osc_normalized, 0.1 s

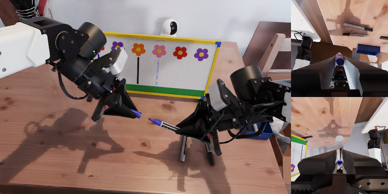R 265 -91 166, -2 85 -52, -98 9 17, 12. L 281 25 201, -17 -72 -67, 98 -8 -17, 15. Camera 2 -11 586, 65 1 -76, 5 -100 3

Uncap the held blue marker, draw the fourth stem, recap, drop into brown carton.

[0.003, 0.005, 0.003, 0.000, 0.000, 0.000, 1.00, -0.002, -0.006, -0.001, 0.000, 0.000, 0.000, 1.00]
